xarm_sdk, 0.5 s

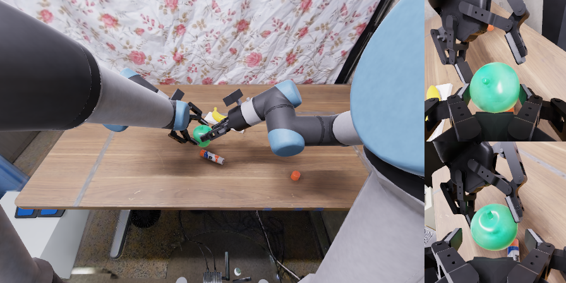R 494 71 144, 14 76 -64, 85 -42 -32, 85. L 506 100 133, -14 -75 -65, -85 43 -32, 66. Camera 15 62 627, 68 0 -74, -1 -100 0
right.set_servo_cartesian([494.4, 70.9, 144.1, -153.6, -44.5, 44.4])
right.set_gripper_position(847)
left.set_servo_cartesian([505.6, 99.7, 133.4, -153.7, -44.0, -135.8])
left.set_gripper_position(659)

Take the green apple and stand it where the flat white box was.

right.set_servo_cartesian([495.4, 82.1, 132.5, -153.1, -44.1, 44.1])
right.set_gripper_position(702)
left.set_servo_cartesian([505.7, 99.4, 133.2, -153.7, -43.9, -135.8])
left.set_gripper_position(259)
